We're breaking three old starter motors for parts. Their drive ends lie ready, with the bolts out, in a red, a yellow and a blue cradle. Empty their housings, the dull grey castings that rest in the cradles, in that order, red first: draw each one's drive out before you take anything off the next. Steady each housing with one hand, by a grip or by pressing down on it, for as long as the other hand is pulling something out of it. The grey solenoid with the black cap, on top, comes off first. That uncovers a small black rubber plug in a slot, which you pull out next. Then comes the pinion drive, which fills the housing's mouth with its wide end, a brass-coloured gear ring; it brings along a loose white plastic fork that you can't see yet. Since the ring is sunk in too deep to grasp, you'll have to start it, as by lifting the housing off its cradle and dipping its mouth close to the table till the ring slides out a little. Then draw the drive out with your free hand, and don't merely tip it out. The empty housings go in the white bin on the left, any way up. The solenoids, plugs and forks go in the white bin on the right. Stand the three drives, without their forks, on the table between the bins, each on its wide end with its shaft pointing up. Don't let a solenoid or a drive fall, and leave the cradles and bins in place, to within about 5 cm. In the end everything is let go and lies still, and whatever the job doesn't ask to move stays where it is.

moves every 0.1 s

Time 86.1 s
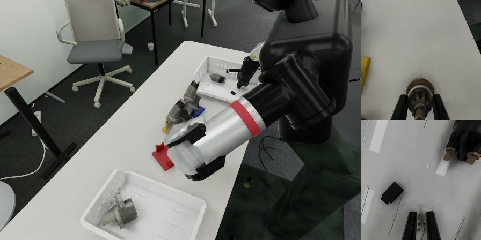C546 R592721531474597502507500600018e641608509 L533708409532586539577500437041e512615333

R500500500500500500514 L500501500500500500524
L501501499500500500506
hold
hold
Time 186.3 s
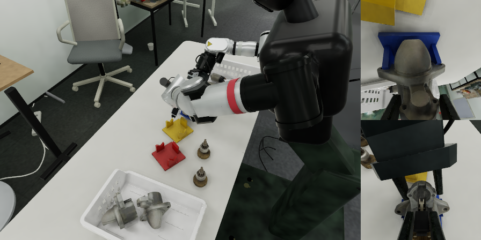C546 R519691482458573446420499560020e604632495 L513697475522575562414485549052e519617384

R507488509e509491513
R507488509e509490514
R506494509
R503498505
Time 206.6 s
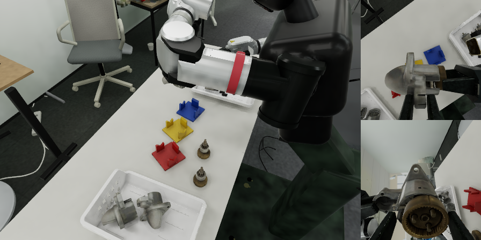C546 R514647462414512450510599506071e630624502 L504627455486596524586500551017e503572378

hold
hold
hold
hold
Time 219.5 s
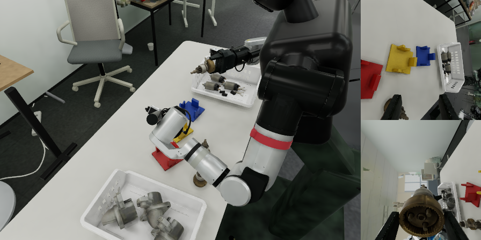C546 R537646476413501450501600500062e650623492 L500669412506563577541428556050e547639326

hold
hold
hold
L505495516504499495500e497503508
L518482556515498481500e493508529
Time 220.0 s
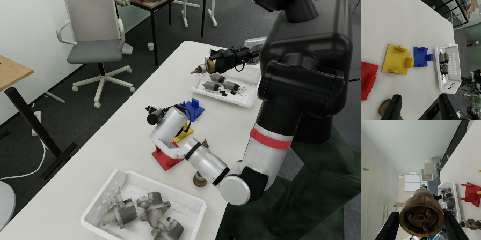C546 R537646476413501450501600500062e650623492 L502668418509558581534422552050e546639329

L536463598525498467500e490512553
L549448615527501459500e490510567
L551445603522504461500e492505565
L537460567513504474500e495500545
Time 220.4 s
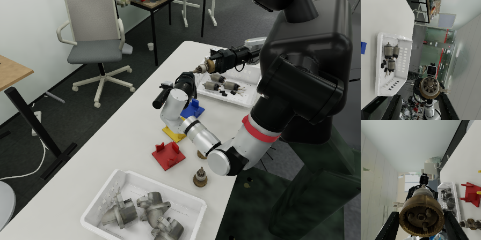C546 R537646476413501450501600500062e650623492 L518649458529518594487403522050e543643350

L517482528505503490500e498499519
L503497506
hold
hold
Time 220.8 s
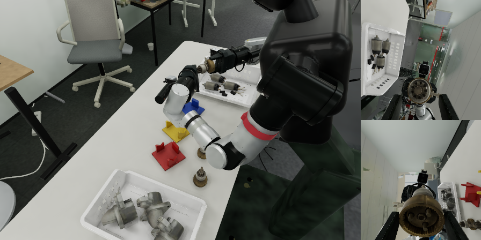C546 R537646476413501450501600500062e650623492 L521646463531514594482404520050e542643355

hold
L502500502
L503501505
L503502506
L503502506e490496495
L503502505e488495493
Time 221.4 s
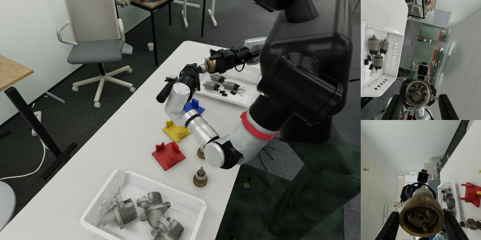C546 R537646476413501450501600500062e650623492 L522646465531512594482404519050e541642355

L503504503
L502502504
L501501504
L502501504
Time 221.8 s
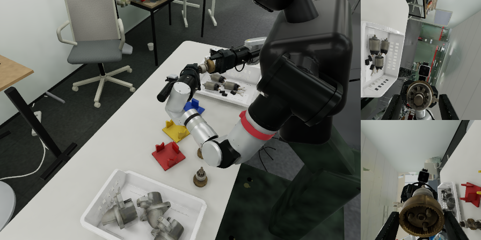C546 R537646476413501450501600500062e650623492 L522647466532513594482404520050e539641355

L502501504e492496496
L502501504e490496495
L502503502
L502502503
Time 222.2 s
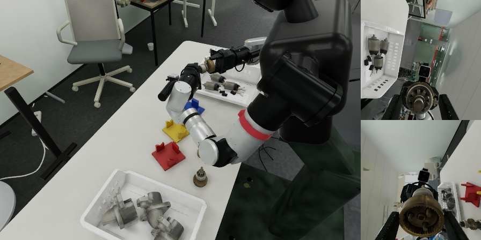C546 R537646476413501450501600500062e650623492 L523647468532513594482404520050e537640354

L502502504
L502501504
L502501504e494497499
L501501504e492496498
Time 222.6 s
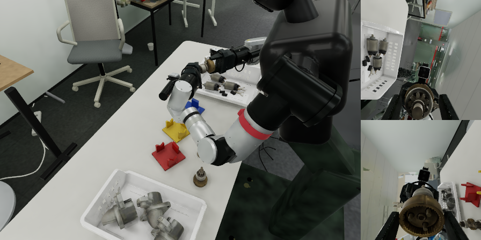C546 R537646476413501450501600500062e650623492 L524647469532513594482404519050e536640355

L501502501499500501460
L500501500499500500460
L500501500500500500464
L500500500500500500474
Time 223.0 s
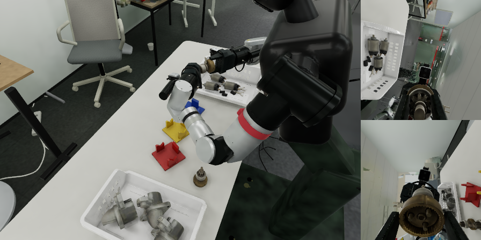C546 R537646476413501450501600500062e650623492 L524648470532514594482404520028e535639354

L500500500500500500474
L500500500500500500474
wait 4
R500500500500500501517
R500500500500500501517
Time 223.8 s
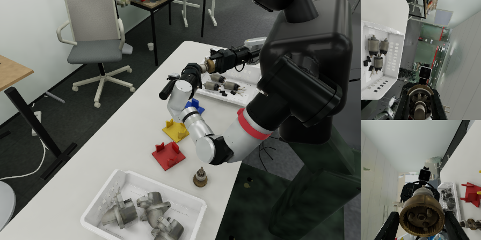C546 R537646476414501450501600500063e650624492 L524648470532514594482404520028e535639354

R500500500500500500514
R500502500
R500502500
hold
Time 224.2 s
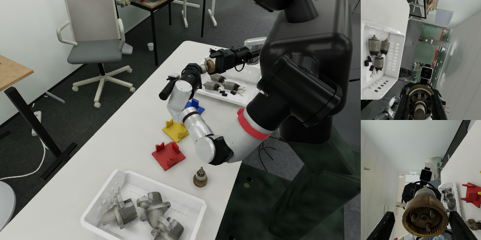C546 R537646476414500450500600500077e650624491 L524648469532514594482404520028e535639354

hold
R500501500520500511500
R500501500541500523500
R500499501546500527500
R500499501546501526500
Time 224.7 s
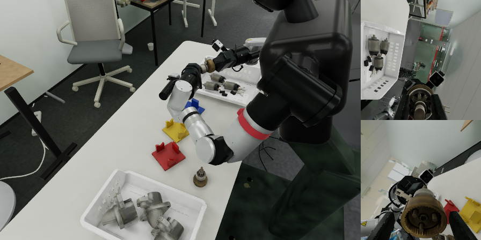C546 R537647475414501449469579554077e649628486 L524648469532514594482404520028e535639354

R500499501546501526500
R500498500546500527500
R497493500531499516500
R493487499516499504500
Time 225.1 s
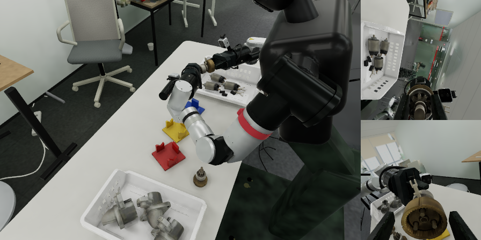C546 R537645475414503450453529583077e649632480 L524648469532514594482404520028e535639354

R494487498511499501500
R495488498512499501500
R494488498513499501500
R496489498511498501500
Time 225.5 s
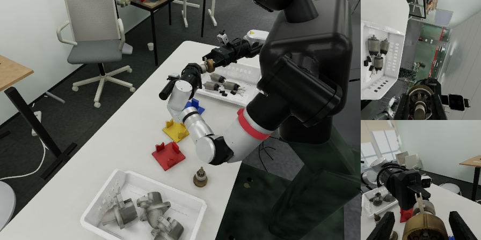C546 R534641474414511449451514586077e649629485 L524648469532514594482404520028e535639354

R495489498512498501500
R494487499514499500500
R495488498511498501500
R494492496505498501473e495498507
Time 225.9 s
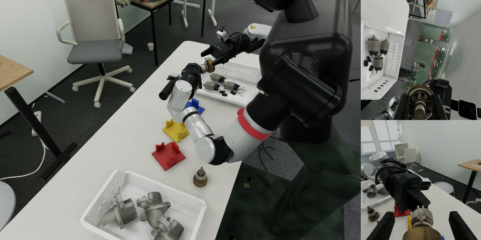C546 R532637474415518450449501586071e649625490 L524648469532514594482404520028e535639354

R491495495502500500473
R491495494501500500485
R496497496500499501460
R499499499500500501460
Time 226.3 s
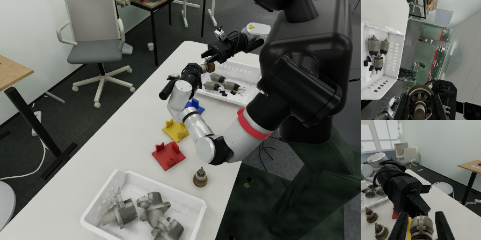C546 R530636472415518450449500586027e647626492 L524648469532514594482404520028e535639354

R499500500500500500463
R500500500500500500483
R500500499500500500493
R500500499500500500493
R500500499500500500493
R500494500
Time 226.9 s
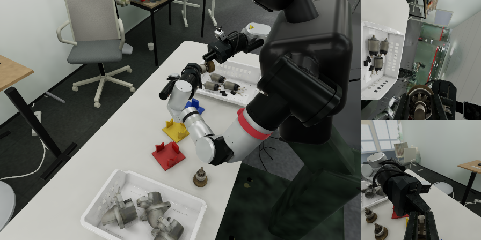C546 R530635472415518450449500586008e647626492 L524648469531514594482404520028e535639354

R501488500
R501484501
R501485501
R500485501
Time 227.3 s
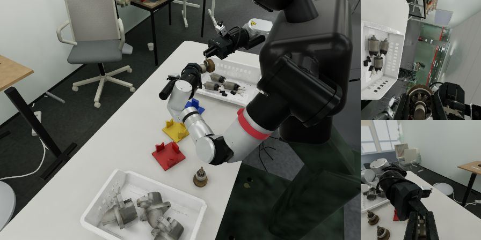C546 R530630472415517450449501586008e647623494 L524648470532514594482404520028e535639354

R500485501
R500489502
R500495502
hold
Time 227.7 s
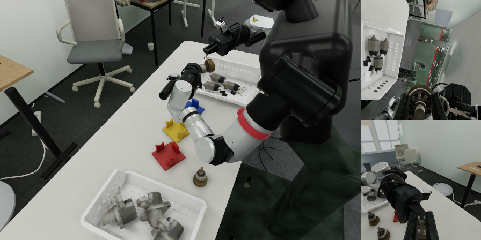C546 R530626472415518450449500586008e647621496 L524648470532514594482404520028e535639354

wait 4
R499499502499501500493e500500500
R495499510497504502493e501501498
R491500523494510504493e501503496
R488504536492515505493e502506493
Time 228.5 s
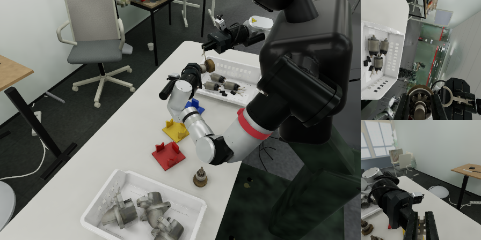C546 R527625479410511458458503591008e648622495 L524648470532514594482404520028e535639354

R488509549490520505493e502507491
R491518562489525503493e502508489
R497530572489530501493e503509488
R507544580489534498493e503509486
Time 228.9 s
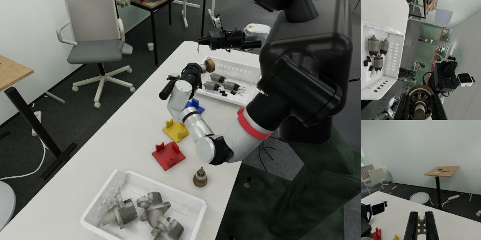C546 R524633506400503495495516599008e648625491 L524648470532514594482404520028e535639354

R520560582489536493493e502509486
R534574580489536488493e502509485
R548586571489535483493e502509485
R561592559490534479493e502509485
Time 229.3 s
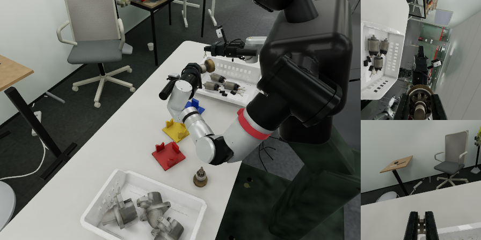C546 R539663539413524544549523584008e649628486 L524648470532514594482404520028e535639354

R571596542488531477493e501509484
R577593525488527476493e501508485
R577585510488523476493e501506487
R571572499489519477493e501505489
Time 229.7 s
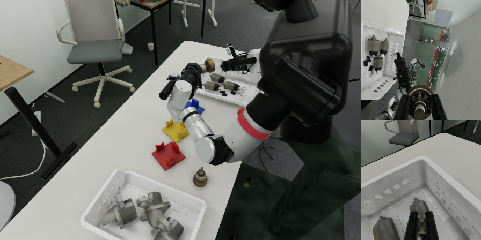C546 R569699550449557564582511555008e650631481 L524648470532514594482404520028e535639354

R561557492490514481493e500504491
R546541489492510486493e500503493
R528525491495506491493e500502495
R510511495498502497493e500501497
